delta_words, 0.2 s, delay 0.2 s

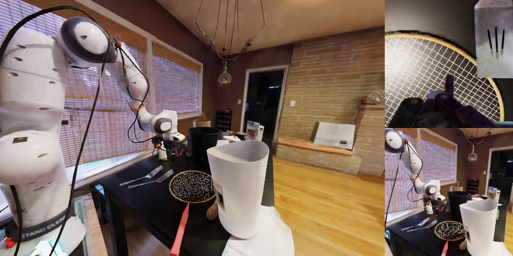R -137 396 713, -2 100 0, -40 -1 92, 75. Camera 510, 0 21 98, 100 -1 0

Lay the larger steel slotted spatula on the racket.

R left 17 down 24 away 8 tipright 1 close 1
